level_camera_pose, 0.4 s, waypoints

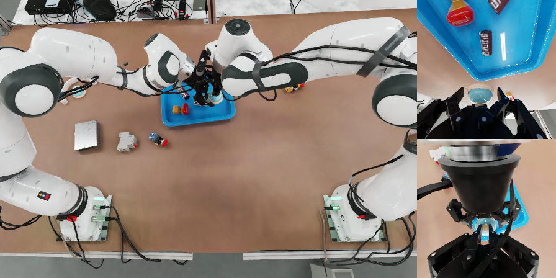R -18 865 570, -20 98 5, 25 0 97, 20. L -20 906 570, 59 80 -15, 24 0 97, 88. Camera 1029, -5 92 38, 100 6 0
R496716392480598505525500597020 L495726392559580485524500597088

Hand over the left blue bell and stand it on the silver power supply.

R496716392480598505524500597000 L495726392558580485525500597083
